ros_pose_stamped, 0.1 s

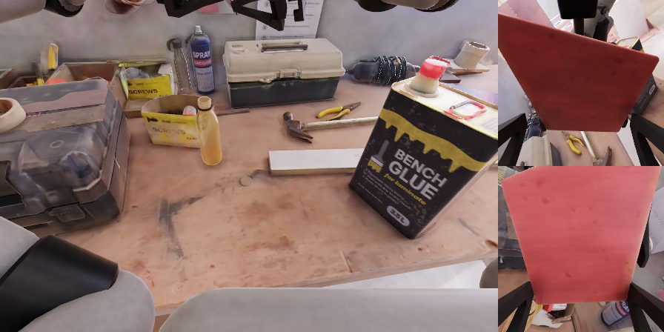R 512 68 368, 26 95 -17, 86 -14 49, 78. L 511 98 387, -11 -99 -13, -83 16 -53, 89. Base. Camera 64 59 439, 70 0 -71, 0 -100 0
right_pose: {position: {x: 0.5121, y: 0.0678, z: 0.3676}, orientation: {x: -0.467, y: -0.607, z: -0.593, w: 0.246}}
right_gripper: {position: 0.0782}
left_pose: {position: {x: 0.5111, y: 0.0984, z: 0.3868}, orientation: {x: 0.326, y: -0.676, z: 0.560, w: 0.350}}
left_gripper: {position: 0.0890}
base: {forward: 0.0000, left: 0.0000, turn_left: 0.000}

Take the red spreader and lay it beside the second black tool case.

right_pose: {position: {x: 0.5120, y: 0.0677, z: 0.3674}, orientation: {x: -0.467, y: -0.608, z: -0.593, w: 0.246}}
right_gripper: {position: 0.0374}
left_pose: {position: {x: 0.5113, y: 0.0955, z: 0.3847}, orientation: {x: 0.329, y: -0.674, z: 0.561, w: 0.351}}
left_gripper: {position: 0.0900}
